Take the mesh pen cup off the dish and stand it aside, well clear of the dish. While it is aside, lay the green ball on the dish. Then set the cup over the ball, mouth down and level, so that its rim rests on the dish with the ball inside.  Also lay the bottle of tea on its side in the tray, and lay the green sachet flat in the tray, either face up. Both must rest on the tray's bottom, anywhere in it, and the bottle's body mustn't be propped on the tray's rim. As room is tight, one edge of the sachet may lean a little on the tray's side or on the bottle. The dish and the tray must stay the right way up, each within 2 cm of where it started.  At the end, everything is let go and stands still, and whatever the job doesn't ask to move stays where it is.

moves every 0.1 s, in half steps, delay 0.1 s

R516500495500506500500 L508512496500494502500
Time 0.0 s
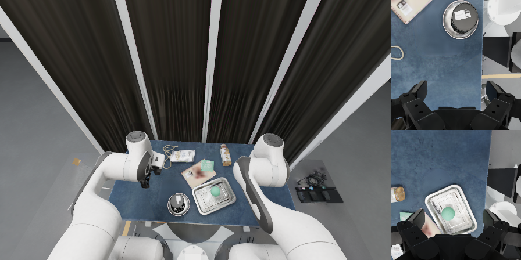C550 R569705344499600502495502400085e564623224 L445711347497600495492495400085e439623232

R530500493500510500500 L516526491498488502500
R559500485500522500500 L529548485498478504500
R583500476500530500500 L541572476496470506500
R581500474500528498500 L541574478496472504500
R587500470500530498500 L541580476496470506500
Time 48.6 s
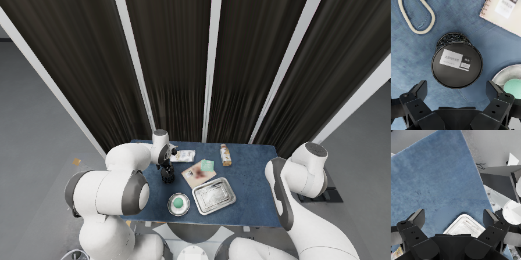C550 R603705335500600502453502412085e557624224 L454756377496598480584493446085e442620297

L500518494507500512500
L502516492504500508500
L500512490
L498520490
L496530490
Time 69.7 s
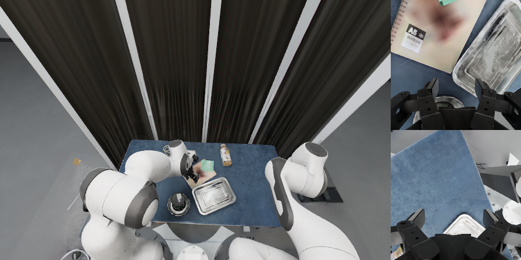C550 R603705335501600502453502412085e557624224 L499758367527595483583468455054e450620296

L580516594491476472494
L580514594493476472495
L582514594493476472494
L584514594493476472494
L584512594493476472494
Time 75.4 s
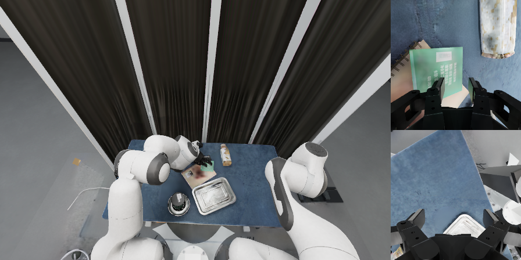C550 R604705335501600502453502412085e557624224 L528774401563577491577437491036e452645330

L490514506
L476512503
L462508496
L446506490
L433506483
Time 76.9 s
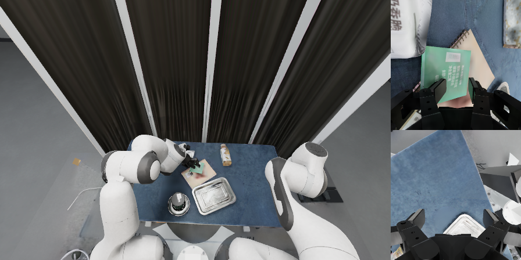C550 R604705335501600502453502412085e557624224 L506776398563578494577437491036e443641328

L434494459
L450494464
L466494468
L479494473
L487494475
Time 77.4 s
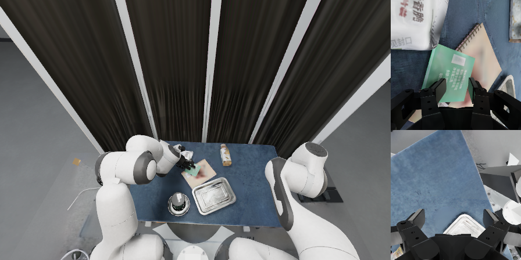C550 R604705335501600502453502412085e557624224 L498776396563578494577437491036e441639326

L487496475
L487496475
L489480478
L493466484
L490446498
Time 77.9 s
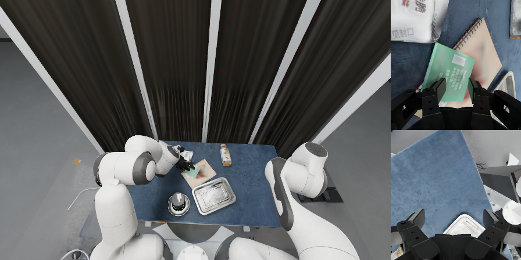C550 R604705335501600502453502412085e557624224 L497776393563577493577437492036e440637324

L486432511
L465444532
L444462547
L452482540
L452498548
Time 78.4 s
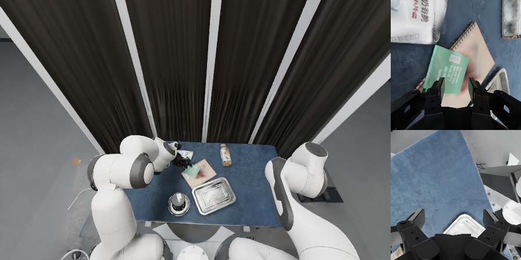C550 R604705335501600502453502412085e557624224 L491768395563577493577437490036e439634320

L460506552
L470508551
L482522547
L494534538
L501540532
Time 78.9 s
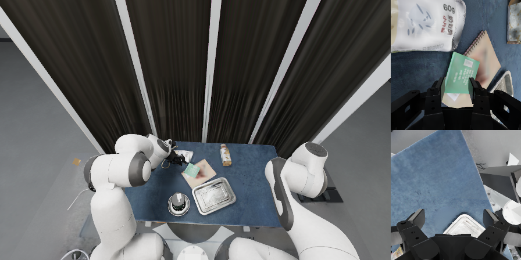C550 R604705335501600502453502412085e557624224 L483768400563578494577437491036e437635321

L505538530
L505534530
L505530530
L505530530
L503530530
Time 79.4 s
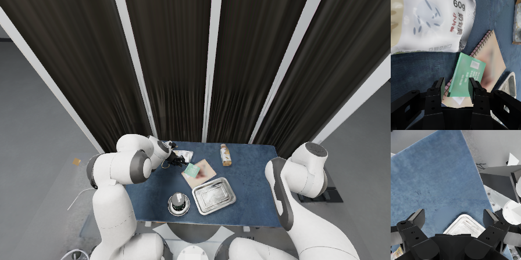C550 R604705335501600502453502412085e557624224 L483773400563577492577436493036e436638325

L503530532
L503524532
L504520534
L504516534
L503512532
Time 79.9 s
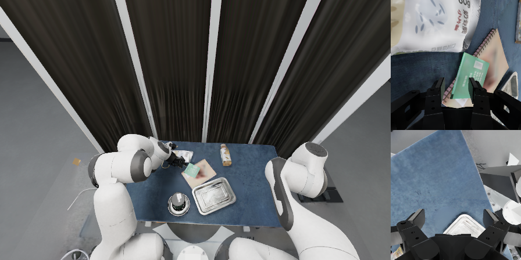C550 R604705335501600502453502412085e557624224 L483775400564576491576436493036e436640326

L501512532
L501512532
L503512528
L505510518
L506506510
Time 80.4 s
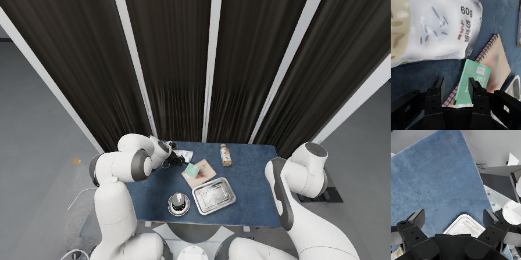C550 R604705335501600502453502412085e557624224 L482776403563577492577437491036e435641328

L506502502
L504498500
L502496498
L500496498
L500496496
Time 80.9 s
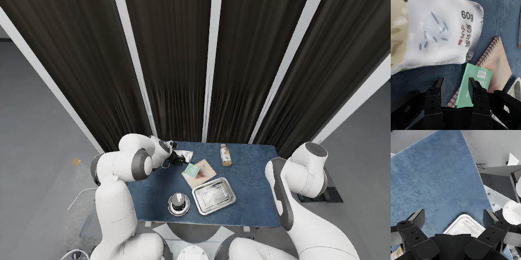C550 R604705335501600502453502412085e557624224 L483778404563577492577437491036e435642329

L498496496
L498496496
L498496496
L498496496
L498496496
L498496496
L498496496
L498496496
L498498496
L500498494
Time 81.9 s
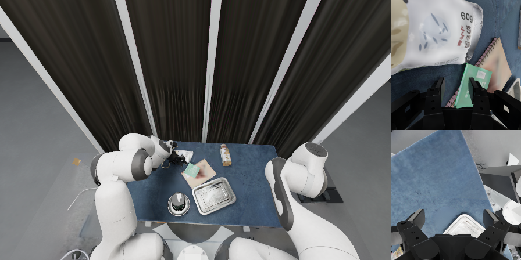C550 R604705335501600502453502412085e557624224 L483777404563577493577437491036e435642329

L500500494
L500500494
hold
hold
hold
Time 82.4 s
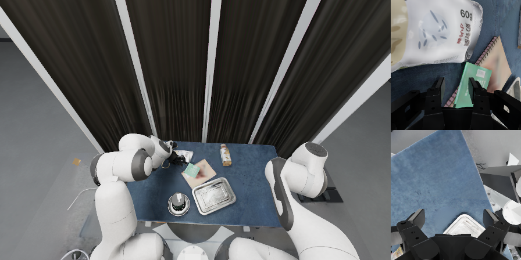C550 R604705335501600502453502412085e557624224 L483777403563577492577437491036e436641328

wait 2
L500484502
L500466502
L506446498500494500500
L514432493500488502500
L521442487498474504500
L525456485498462506500
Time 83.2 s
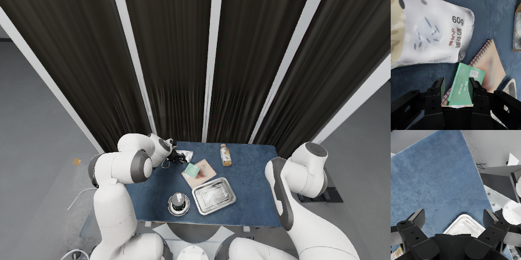C550 R604705335501600502453502412085e557624224 L484771404562579495578438494036e437638325

L529474485498454508500
L529488481498450508500
L529494483498448508500
L529496483498448508500
L529494485498448508500
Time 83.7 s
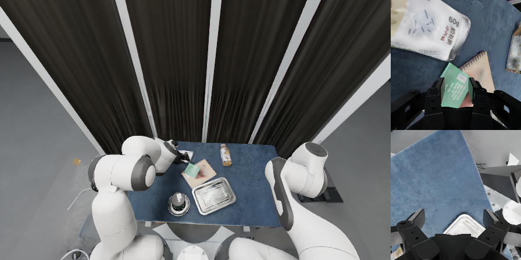C550 R604705335501600502453502412085e557624224 L489767403556582512580443518036e442632318

L529494487498448508500
L530492489500448502500
L532494489502448498500
L530494491504448494500
L530498491506450494500
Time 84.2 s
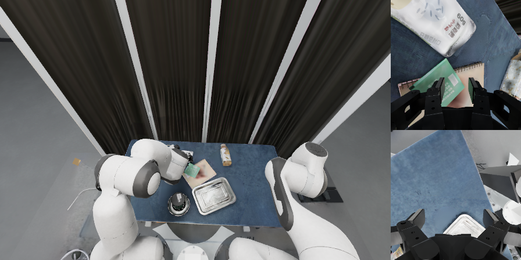C550 R604705335501600502453502412085e557624224 L494766400546584529571445544036e448630315

L528498499508456494500
L526498509506468494500
L529496517508466494500
L525500521510460494500
L523500521510454494500
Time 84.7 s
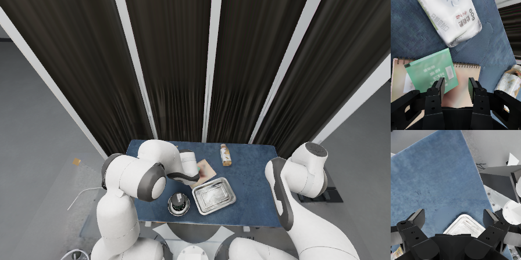C550 R604705335501600502453502412085e557624224 L498765396539582542555442560036e454630313

L531504519512458493500
L535506520512462493500
L529512523510476496500e573516485
L519518525508488498500
L513526525506496498500
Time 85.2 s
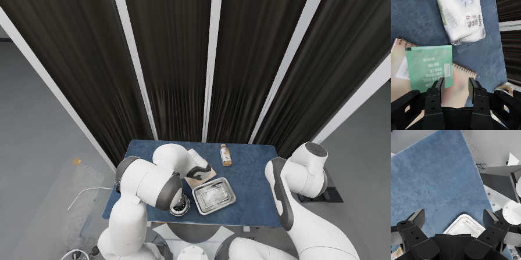C550 R604705335501600502453502412085e557624224 L502766395530579554537439570036e466630309

L507532526506496498500
L505536526e543526510
L509534522e548526506
L513528517
L517522515
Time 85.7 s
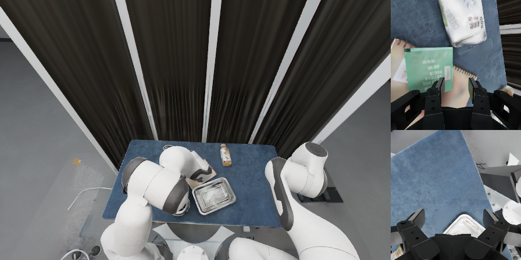C550 R604705335501600502453502412085e557624224 L501768396528578556535438570036e471632308

L513518515
L507514520
L505512522
L505512518
L507510514
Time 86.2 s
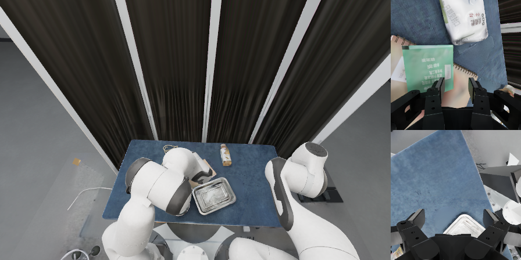C550 R604705335501600502453502412085e557624224 L502770396529578556535437569036e473633308

L508508510
L506504506
L504500502
hold
hold
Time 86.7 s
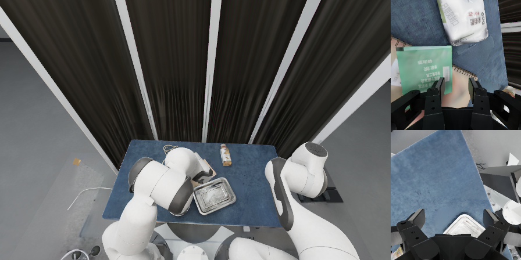C550 R604705335501600502453502412085e557624224 L503771398529577557535436569036e474634309

L500496498
L500498498
L500498498
L500498498
L500498498
L498498498
L498498498
L498498498
L498498498
L498498498
L498498498
L498498498
L498498498
L500506496
L500516498498502500500
L500524498
L498532498e530520501
L496532500e530518501
L498526500
L504520502
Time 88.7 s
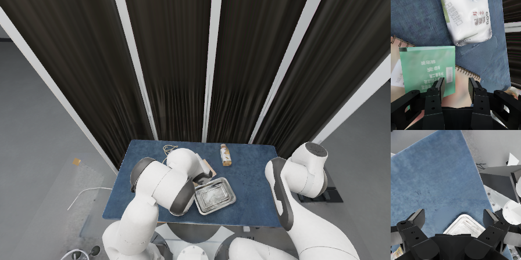C550 R604705335501600502453502412085e557624224 L503773397529578555536438570036e476635309

L502514504
L502510508
L500510508
L494510492
L487510477
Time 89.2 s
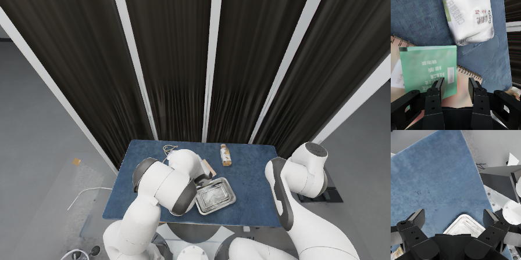C550 R604705335501600502453502412085e557624224 L503774398529578556536437569036e477636309

L474506467
L462502464e503484472
L448500464e497480472
L438498465
L440498467
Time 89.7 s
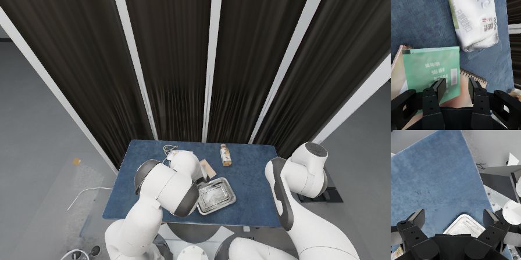C550 R604705335501600502453502412085e557624224 L498776396529577556536437568036e479636307

L441496469
L457496472
L473494477
L485496481
L491496482
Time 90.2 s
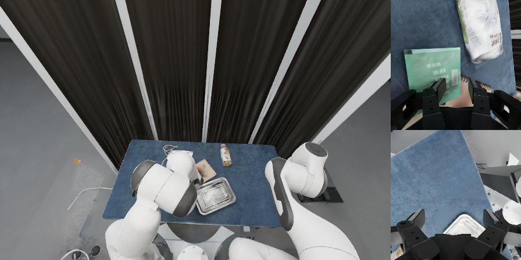C550 R604705335501600502453502412085e557624224 L491776394529578556537437568036e477634306

L491498484
L491498484
L493480486
L496464490
L489446486e466464466
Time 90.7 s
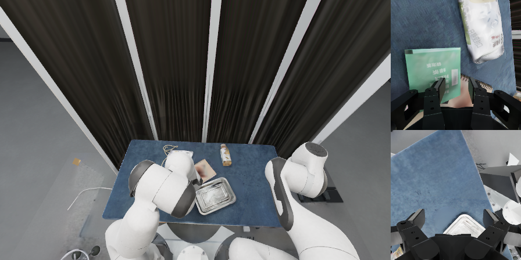C550 R604705335501600502453502412085e557624224 L490775392529578556536437569036e475633305

L481432483e454456458
L458444468
L442460453
L450474454
L448486450
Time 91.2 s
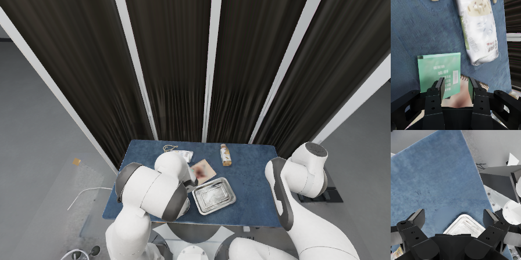C550 R604705335501600502453502412085e557624224 L483769388529578555535437569036e469627301

L454488456
L460490464
L473502475504504500500
L485512489504504500500
L494518498504504500500
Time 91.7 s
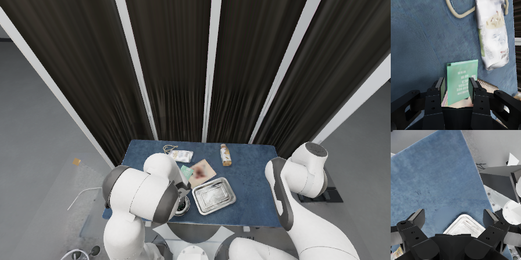C550 R604705335501600502453502412085e557624224 L474770379529579554535438570036e463624298

L496518506
L495520512
L493522516
L493524518504502504500e539522516
L495526518504502504500e543524516
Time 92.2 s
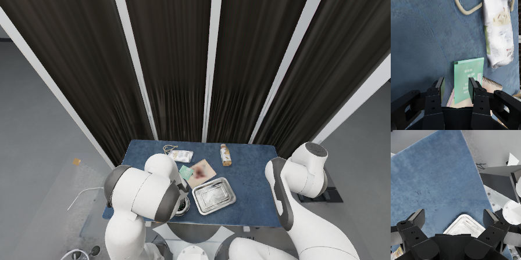C550 R604705335501600502453502412085e557624224 L474773377531578554535438570036e464625299

L497526518
L501522516
L503516516
L503510518
L503506518
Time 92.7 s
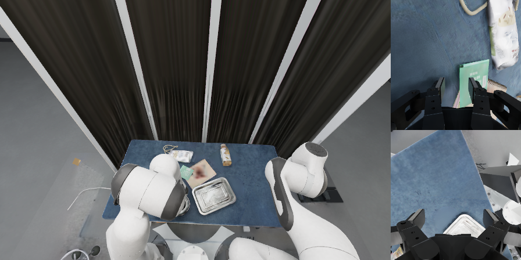C550 R604705335501600502453502412085e557624224 L473776377531578554536437569036e468627301

L503504520
L503502518
L503502516
L503502512
L500502506
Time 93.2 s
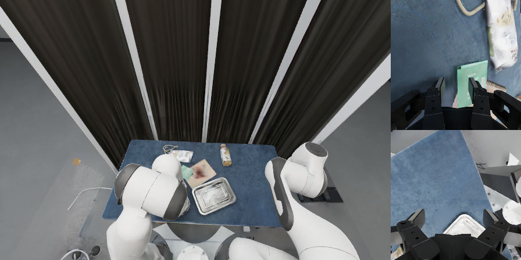C550 R604705335501600502453502412085e557624224 L473776379531578555537437568036e470627301

hold
hold
hold
hold
hold
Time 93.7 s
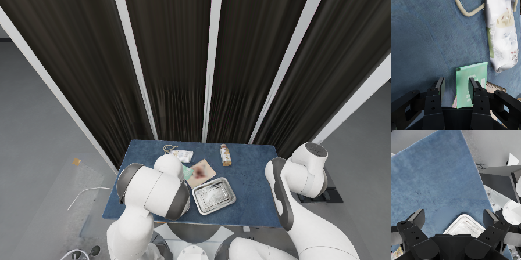C550 R604705335501600502453502412085e557624224 L473777380530578555537437568036e471628302

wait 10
L500502500
L502508500
L502514500
L502518500
L506518508
L513518517
L517518527
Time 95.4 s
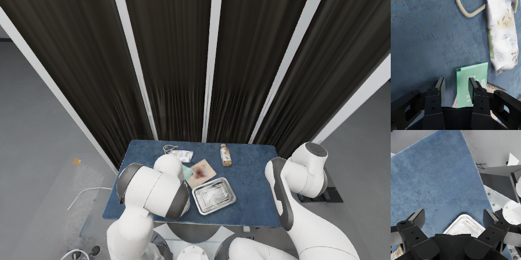C550 R604705335501600502453502412085e557624224 L473777380530578555536437569036e471628302

L520518535
L520520539
L518522539e543532520
L511524530e539530518
L505524518
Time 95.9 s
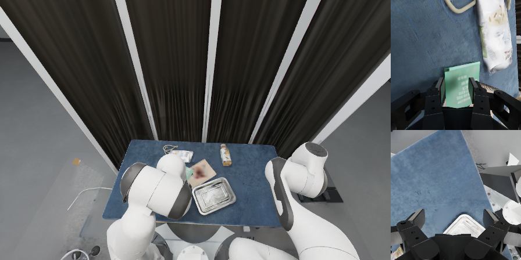C550 R604705335501600502453502412085e557624224 L477776385531576557536435567036e473630302

L502522510
L502520506
L502518504
L502518504
L504510510496502502464
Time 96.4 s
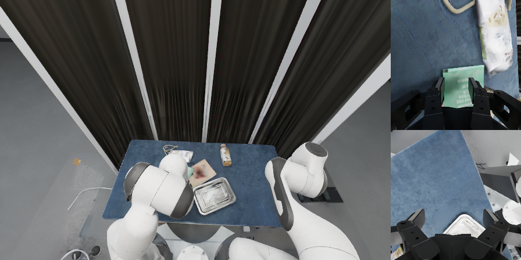C550 R604705335501600502453502412085e557624224 L477777386530577556536436568036e475631303

L509500516498502502464
L511490522500500502467
L513482523500500500477
L511472522500500500486
L509462518
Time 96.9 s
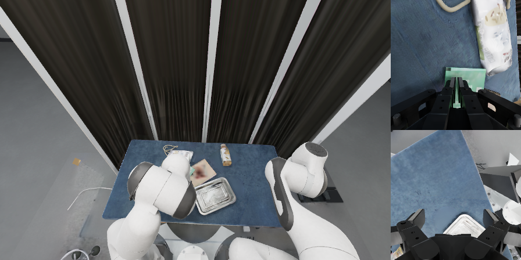C550 R604705335501600502453502412085e557624224 L479777389530578555537437568003e476632304

L509448514
L510434510
L515410513
L517392517
L526372505
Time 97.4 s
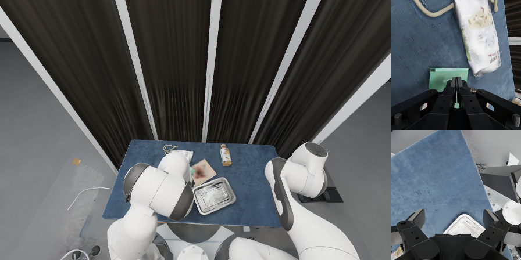C550 R604705335501600502453502412085e557624224 L480770393528579555538438569001e473629301

L534360488502502494499
L554396461504514492499
L571434441505524488499
L571472429503530488499
L570498419504532492499
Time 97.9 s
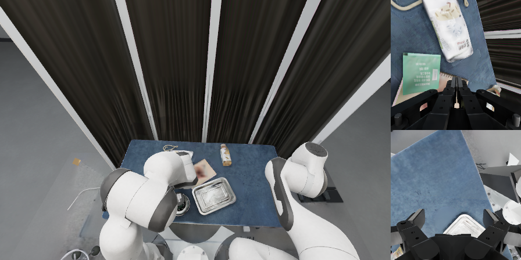C550 R604705335501600502453502412085e557624224 L488752393532577555540436566001e463622294

L574506419506534490499
L580506420505534488499
L561500437505526488499
L561496439507526488499
L565494439507526488499
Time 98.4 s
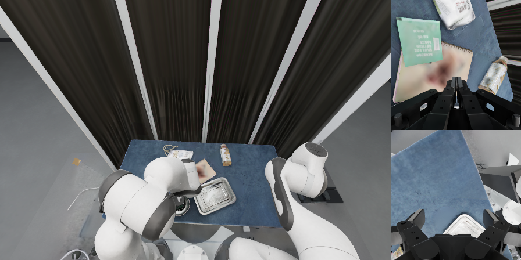C550 R604705335501600502453502412085e557624224 L501755382542576549550435558001e463621291

L575496432509530488499
L561494441507524488499
L563494439507524488499
L565494439507526488499
L573496433507528488499
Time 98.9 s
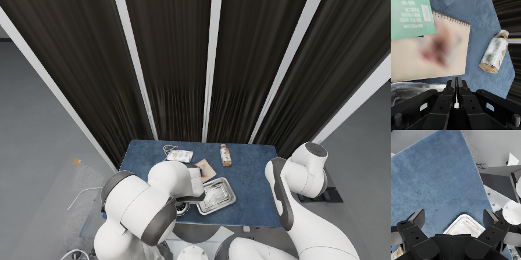C550 R604705335501600502453502412085e557624224 L513756374551574543556433549001e464621289

L557494443507522488499
L559496443507524488499
L561498443507526488499
L569502439509528488499
L556502447508522490499
